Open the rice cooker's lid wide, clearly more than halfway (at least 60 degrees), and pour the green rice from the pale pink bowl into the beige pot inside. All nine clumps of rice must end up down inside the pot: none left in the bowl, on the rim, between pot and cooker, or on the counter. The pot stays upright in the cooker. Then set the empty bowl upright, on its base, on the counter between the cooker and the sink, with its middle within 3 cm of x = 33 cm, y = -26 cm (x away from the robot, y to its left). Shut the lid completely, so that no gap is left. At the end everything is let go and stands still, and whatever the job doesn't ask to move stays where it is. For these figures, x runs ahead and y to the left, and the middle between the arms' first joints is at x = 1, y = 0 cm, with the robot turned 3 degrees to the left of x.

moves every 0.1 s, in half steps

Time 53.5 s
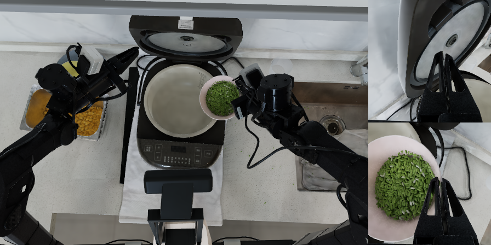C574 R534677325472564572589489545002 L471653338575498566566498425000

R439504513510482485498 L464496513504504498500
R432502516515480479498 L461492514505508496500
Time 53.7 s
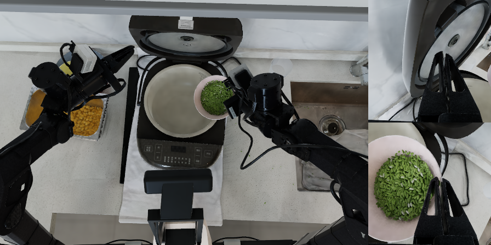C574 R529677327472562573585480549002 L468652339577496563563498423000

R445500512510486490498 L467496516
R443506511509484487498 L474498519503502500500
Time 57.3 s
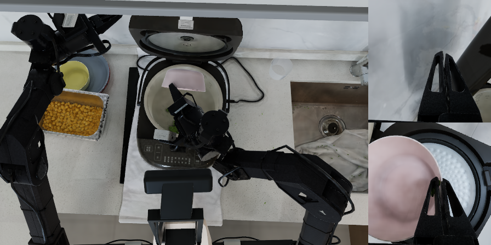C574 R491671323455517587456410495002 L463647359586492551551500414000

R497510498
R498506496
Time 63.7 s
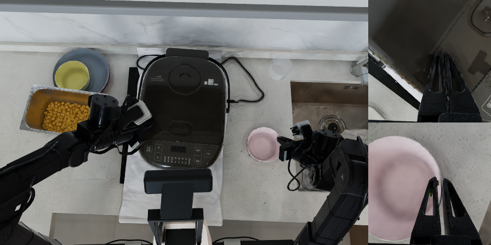C574 R578738303467574559594521526012 L477695306562568539552502415000

R500500500500500500513 L495530487491502506500
L495530487490500507500
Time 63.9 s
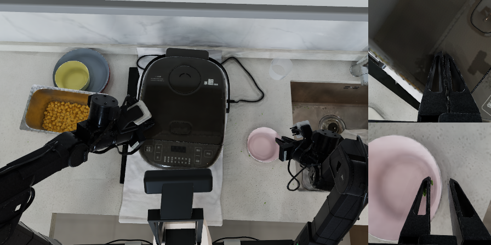C574 R578738303468574559594520526019 L477695306562568539552502414000

L495530487490500507500
L495530487491500509500
L495528487493500507500
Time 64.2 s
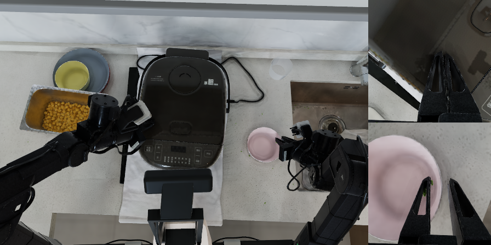C574 R578738303468574559594520526019 L477695306562568539552502414000

R502500501500500500511 L495510487493500507500
R502500501500500500511 L495490487491500506500
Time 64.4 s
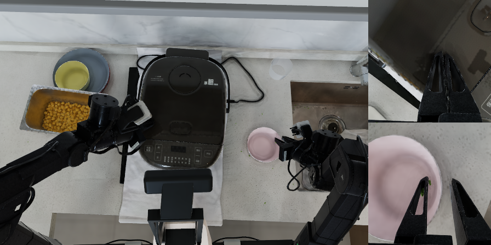C574 R578738303468574559594520526026 L477696305561570538552501414000

R503480500500500500506 L495462489491502506500
R501462498 L496434495
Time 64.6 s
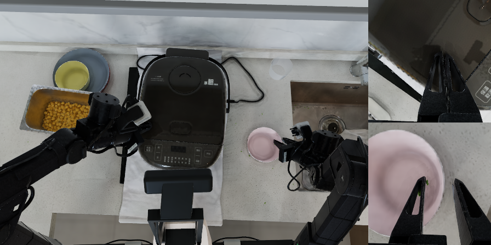C574 R578738301467576556594523525029 L475694303558574533551499414000

R506430502504500498507 L500420503505498496522
R508410506507500497507 L498422503506498495522
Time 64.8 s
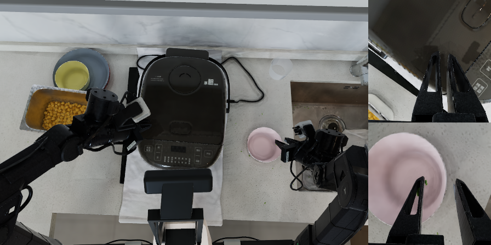C574 R578733300467576555594523524033 L475688303558574533551499414013

R509402504510500497525 L494430498505500496536
R510400503510500497522 L494432498505498496523
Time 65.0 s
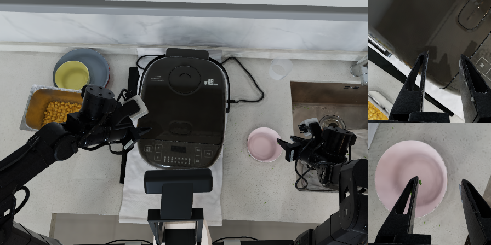C574 R579725300467576556594523525050 L474684303558575533551499414036

R510414500508500496525 L494434498506498495530
R509426501508500496515 L494436498505500493520
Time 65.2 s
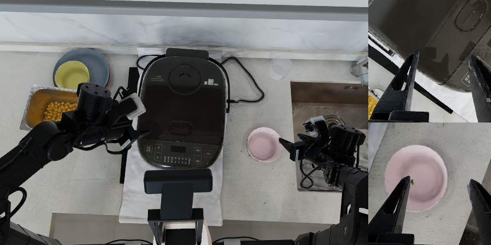C574 R580718299467576557594523525065 L474679302558574534551499414055

R503456502507500497508 L496456499503500495510
R502478504 L502472501505498496500
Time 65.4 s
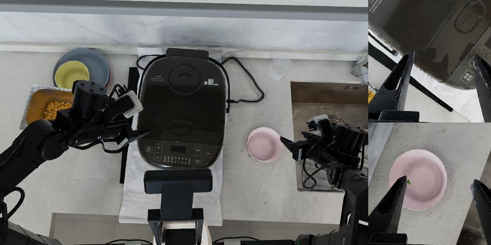C574 R580714300468575558594521525069 L473676303558574534551500414060

R502494501 L503484500
L503486500
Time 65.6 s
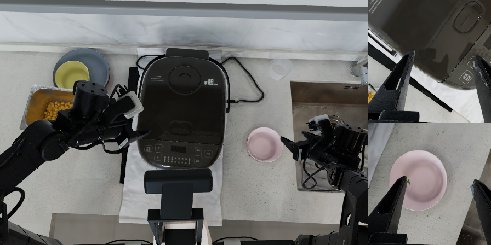C574 R580713300468574559594521525069 L473676302558574534551500414060

L500484500
L500484500
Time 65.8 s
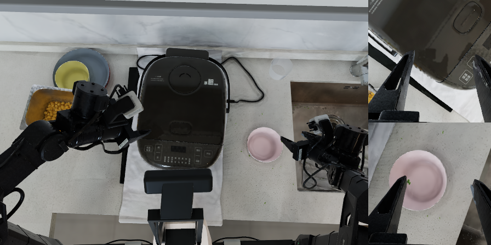C574 R580713300468574559594521525069 L473676302558574535551500414060

L499488502
L499494502
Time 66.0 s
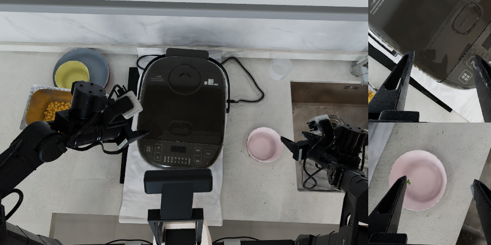C574 R580713300468574559594521525069 L473675302559573535551500414060

hold
hold
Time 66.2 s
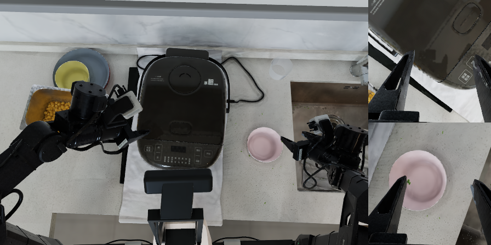C574 R580713300468574559594521525069 L473675302559573535552500414060

hold
hold
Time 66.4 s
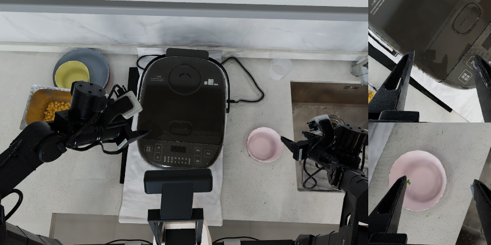C574 R580713300468574559594521525069 L473675302559573535552500414060

hold
hold
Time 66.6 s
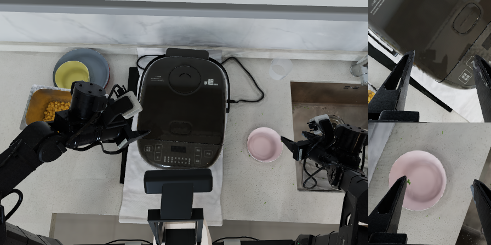C574 R580713300468574559594521525069 L473675302559573535552500414060

hold
hold
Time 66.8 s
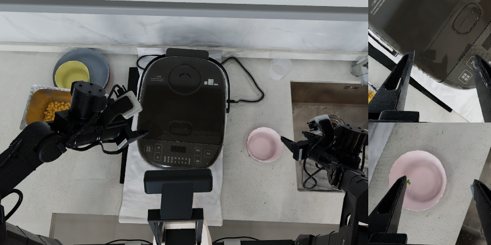C574 R580713300468574559594521525069 L473675302559573535552500414060

hold
hold
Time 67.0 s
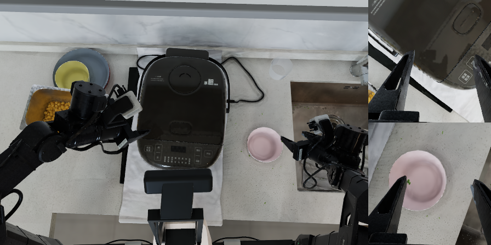C574 R580713300468574559594521525069 L473675302559573535552500414060

hold
hold
